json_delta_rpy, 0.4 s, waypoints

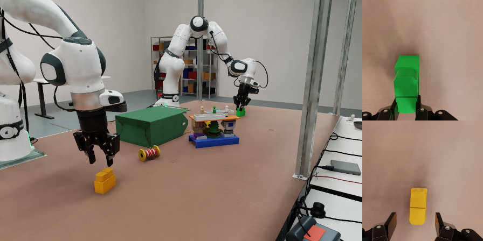R 508 -467 93, -5 15 -99, 96 29 0, 59. L 436 736 51, -7 -32 -94, 97 -25 1, 26. Camera 1120 -907 397, -57 79 -24, 81 58 0

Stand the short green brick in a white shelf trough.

{"right": {"position": {"x": 0.1, "y": 0.0, "z": 0.1}, "rotation": {"roll": -0.1, "pitch": 0.0, "yaw": -0.1}, "grip": 0.67}, "left": {"position": {"x": 5.2, "y": -20.1, "z": 48.8}, "rotation": {"roll": 0.0, "pitch": 0.3, "yaw": -1.3}, "grip": 0.00}}
